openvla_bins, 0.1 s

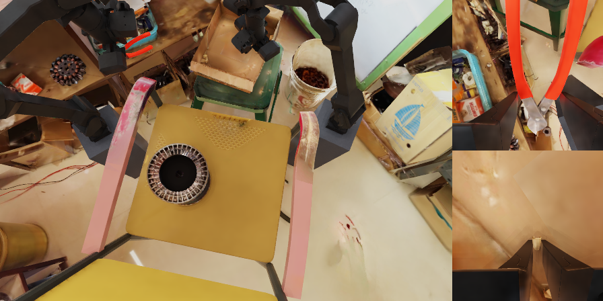R 114 -360 939, 17 25 95, -54 -79 31, 8. L -277 -277 713, 14 7 99, 16 98 -9, 35. Camera 903, 0 -25 -97

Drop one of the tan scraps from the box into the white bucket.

128 128 128 128 128 128 0 128 128 128 128 128 128 0
